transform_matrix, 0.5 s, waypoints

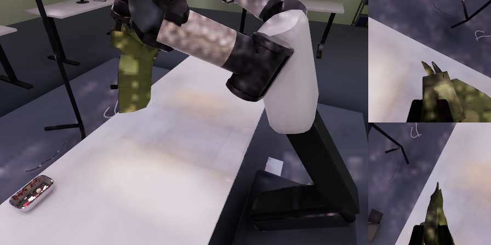R 519 -105 548, 42 -23 -88, -84 -46 -28, 12. L 514 133 520, 47 0 -88, 41 -88 22, 12. Camera -84 792 755, 36 -70 -61, -89 -46 0
right matrix: 0.335 -0.842 0.423 0.519 -0.857 -0.459 -0.235 -0.105 0.392 -0.284 -0.875 0.548; gripper: 0.012
left matrix: 0.781 0.411 0.471 0.514 0.467 -0.884 -0.003 0.133 0.415 0.222 -0.882 0.520; gripper: 0.012

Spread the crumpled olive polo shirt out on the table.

right matrix: 0.554 -0.679 0.482 0.516 -0.755 -0.654 -0.054 -0.099 0.352 -0.335 -0.874 0.525; gripper: 0.009
left matrix: 0.795 0.430 0.427 0.511 0.433 -0.896 0.096 0.125 0.424 0.109 -0.899 0.505; gripper: 0.008
